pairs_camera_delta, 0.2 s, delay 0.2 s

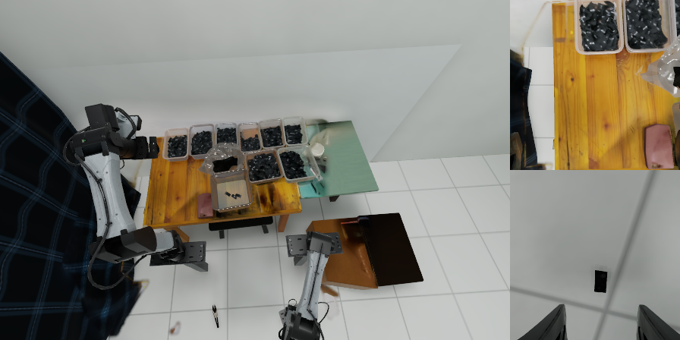R 174 716 1143, 7 55 83, -95 30 -11, 46. L -374 -66 767, -4 -2 100, 100 -7 4, 98. Camera 1428, -2 -49 -87

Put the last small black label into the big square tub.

R: position x=+3 y=+0 z=+34 rotation rx=+1.0 ry=-0.6 rz=+1.8 grip=+1 | L: position x=+0 y=+0 z=+0
